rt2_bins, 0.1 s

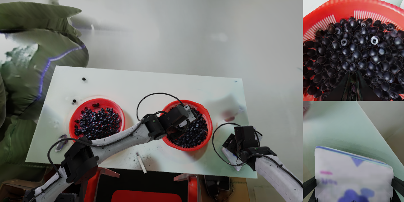R 272 -394 37, 33 -25 -91, -58 -81 1, 87. L 346 -135 84, 35 -51 -79, -83 -55 -1, 11. Camera 58 -12 909, 43 2 -90, 7 -100 1

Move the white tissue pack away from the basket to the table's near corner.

0 128 128 128 128 128 128 56 128 128 128 128 128 128 255
